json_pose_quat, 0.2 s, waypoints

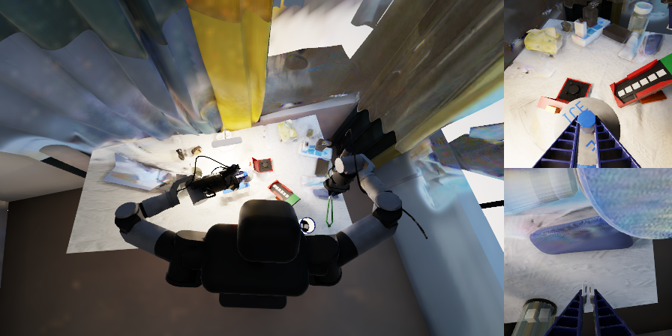R 290 -403 91, -24 3 -97, -10 -99 0, 13. L 361 52 183, 42 -76 -50, -87 -49 1, 18. Camera 42 21 1297, 30 0 -95, 3 -100 1
{"right": {"position": [0.290, -0.403, 0.091], "rotation": [0.007, -0.991, 0.051, 0.120], "gripper": 0.013}, "left": {"position": [0.361, 0.052, 0.183], "rotation": [0.255, 0.749, -0.434, 0.431], "gripper": 0.018}}

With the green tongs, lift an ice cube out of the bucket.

{"right": {"position": [0.282, -0.387, 0.084], "rotation": [-0.002, -0.993, -0.023, 0.120], "gripper": 0.000}, "left": {"position": [0.360, 0.052, 0.183], "gripper": 0.000}}
